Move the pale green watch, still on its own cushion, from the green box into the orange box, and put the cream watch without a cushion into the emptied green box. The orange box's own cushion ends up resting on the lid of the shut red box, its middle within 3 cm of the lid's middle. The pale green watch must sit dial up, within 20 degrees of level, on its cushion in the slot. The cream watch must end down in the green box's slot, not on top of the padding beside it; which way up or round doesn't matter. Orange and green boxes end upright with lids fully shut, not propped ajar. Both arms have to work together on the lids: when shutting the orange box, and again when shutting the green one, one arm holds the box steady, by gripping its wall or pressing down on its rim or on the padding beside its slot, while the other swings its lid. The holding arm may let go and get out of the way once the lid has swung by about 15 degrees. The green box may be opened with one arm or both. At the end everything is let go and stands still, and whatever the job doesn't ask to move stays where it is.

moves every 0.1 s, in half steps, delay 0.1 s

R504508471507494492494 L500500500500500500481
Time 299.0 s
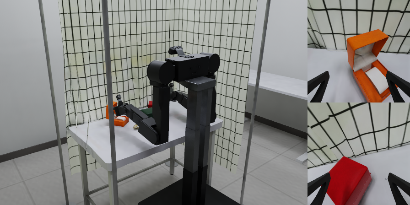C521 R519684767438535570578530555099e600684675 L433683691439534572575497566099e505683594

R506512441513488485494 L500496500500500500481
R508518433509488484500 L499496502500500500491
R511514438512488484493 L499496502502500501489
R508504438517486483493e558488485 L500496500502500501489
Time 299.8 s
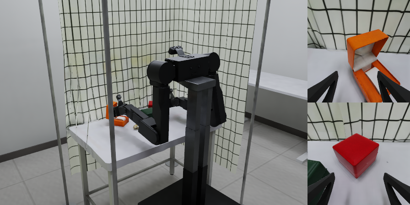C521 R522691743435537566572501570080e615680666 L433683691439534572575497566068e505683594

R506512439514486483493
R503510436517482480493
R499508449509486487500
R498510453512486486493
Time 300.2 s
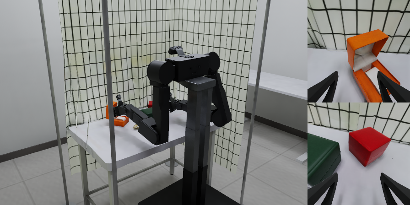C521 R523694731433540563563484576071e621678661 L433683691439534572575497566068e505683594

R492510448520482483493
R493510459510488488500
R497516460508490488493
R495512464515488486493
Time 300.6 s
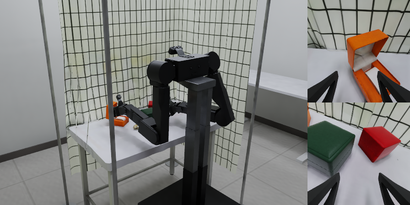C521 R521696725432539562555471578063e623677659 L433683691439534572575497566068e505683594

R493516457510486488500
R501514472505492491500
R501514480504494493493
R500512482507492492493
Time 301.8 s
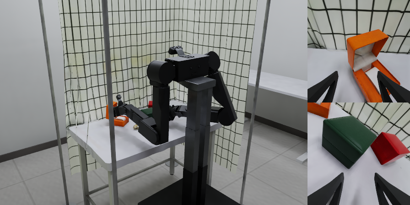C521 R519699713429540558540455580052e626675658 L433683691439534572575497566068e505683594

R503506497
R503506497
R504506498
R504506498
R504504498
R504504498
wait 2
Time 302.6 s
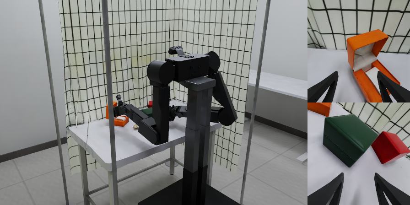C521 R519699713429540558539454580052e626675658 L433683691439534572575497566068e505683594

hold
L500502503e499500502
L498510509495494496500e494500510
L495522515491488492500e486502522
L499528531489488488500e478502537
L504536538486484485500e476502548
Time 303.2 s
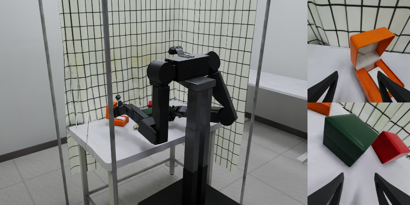C521 R519700713429540558539454580052e626675658 L432686692435541564569497572068e503683597

L509536542485480484500e474502557
L520536550485480481500e473500564
L523530547485480484500e471498567
L527522545488478487500e471494567
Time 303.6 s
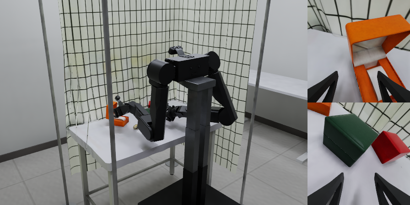C521 R519700713429540558539454580052e626675658 L433692697429556543551499586068e496683609

L531516540489478488500e473492567
L536510541491482489500e475490566
L534504537494482492500e477488563
L532500533497484495500e480488554
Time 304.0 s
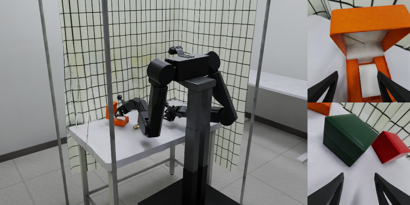C521 R519700713429540558539454580052e626675658 L438693702428563529537501593068e491681619

L529498531498488496500e483488547
L524498524500492497500e490490536
L517500517e496494523
L511502512e499498513
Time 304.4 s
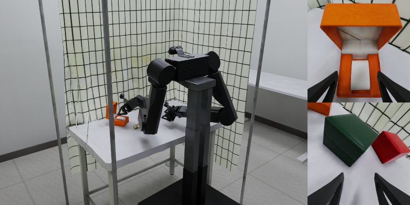C521 R519700713429540558539454580052e626675658 L441693705427564523530500595068e488680625

L506502508
L503500508
L503500508
L503500508
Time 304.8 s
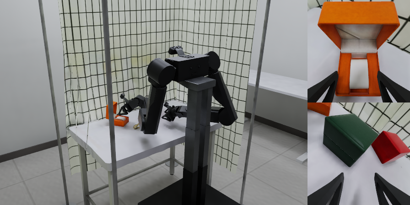C521 R519700713429540558539454580052e626675658 L442693705427564523530500595068e488679626

L505500507
L505500504
hold
hold
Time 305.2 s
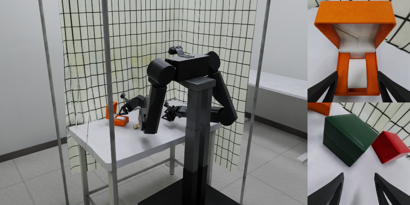C521 R519700713429540558539454580052e626675658 L442693706427564523530500595068e488679626

hold
L491518498500498497500
L481538494500496497500
L480550493
L480550493
L490542494
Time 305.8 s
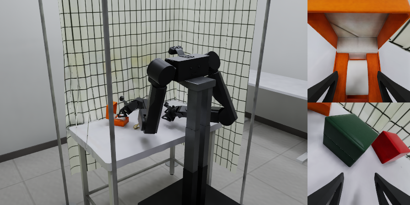C521 R519700713429540558539454580052e626675658 L439700706427564523530499596068e488679626

L495536493e496498499
L500530494e494498498
L495522493
L497520492
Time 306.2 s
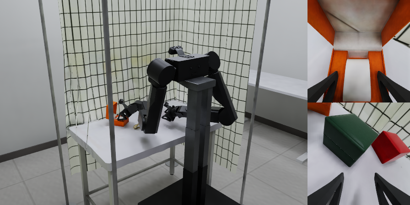C521 R519700713429540558539454580052e626675658 L438703707426564523529498596068e489679627

L496520489
L496520489495498496495
L496520489495498496495
L499520489495500496492
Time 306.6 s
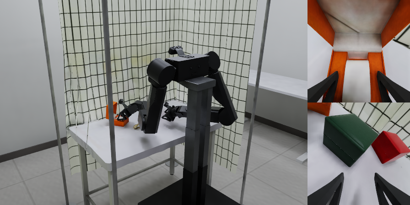C521 R519700713429540558539454580052e626675658 L438703707426563523528499596064e488679627

L501520490495500496492
L501520490495500496492
L499520492495500496492
L501520490495500496492
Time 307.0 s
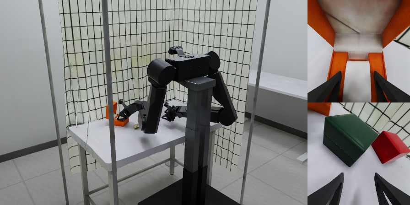C521 R519700713429540558539454580052e626675658 L438703706426563522528499596052e488679627

L501520490495500496492
L501520490495502496492
L501518490497500497492
L501518490497500497492
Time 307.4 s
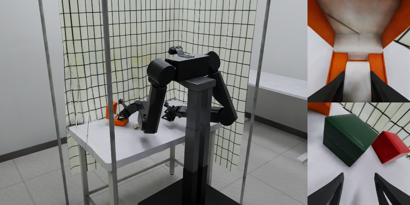C521 R519700713429540558539454580052e626675658 L438704707426563523529499596040e488679627

L501516487495500496492e492500493
L501516487495498496492
L501514487496498499492
L499514486496500499492
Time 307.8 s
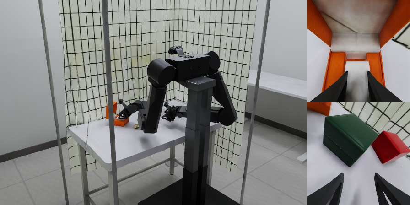C521 R519700713429540558539454580052e626675658 L438704708427564523529498596031e488679627

L498514487496500499492
L498514487496500499495
L498514487496498499495
L494500489497498500506
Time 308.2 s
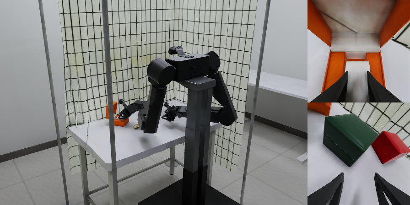C521 R519700713429540558539454580052e626675658 L438704708427564523529498596031e487679627

L489486491497500503500
L488464492
L487438497502500507500
L496420510506506505500
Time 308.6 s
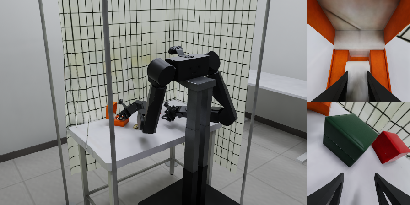C521 R519700713429540558539454580052e626675658 L439702704429568519529503596031e485678626

L506410521510512504500
L513416537510524506500
L520430547512534508500e463486494
L527440548510538506500
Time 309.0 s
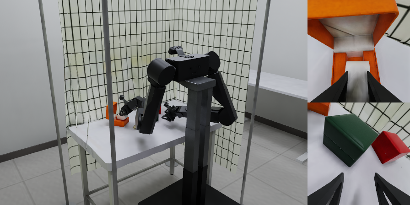C521 R519700713429540558539454580052e626675658 L444696708434570529542502591031e481677624

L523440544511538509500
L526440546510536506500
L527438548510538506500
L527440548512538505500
